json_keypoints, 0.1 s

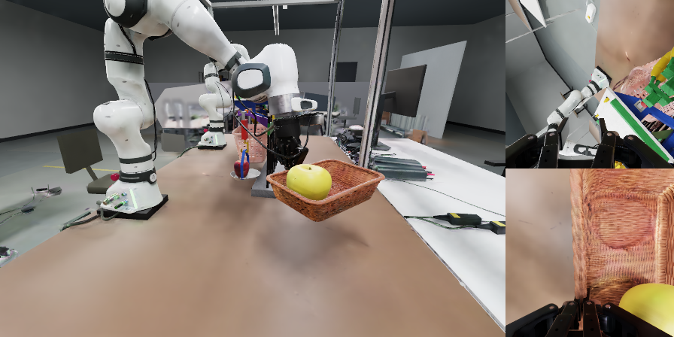R 575 -644 216, 14 -11 -98, 66 -73 18, 5. L 341 321 529, -45 -79 -41, 62 5 -78, 43. Camera 556 -1301 454, -14 94 -32, 99 14 0
{"right": {"points": [558.4, -631.1, 334.2, 566.9, -635.3, 213.9, 583.4, -653.6, 218.3]}, "left": {"points": [394.8, 415.9, 578.1, 360.7, 322.3, 504.0, 321.4, 318.8, 553.6]}}

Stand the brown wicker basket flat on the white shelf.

{"right": {"points": [546.7, -608.8, 374.8, 553.9, -617.3, 254.9, 567.2, -632.3, 258.5]}, "left": {"points": [395.3, 429.8, 571.4, 366.5, 331.4, 501.3, 331.4, 324.8, 553.8]}}
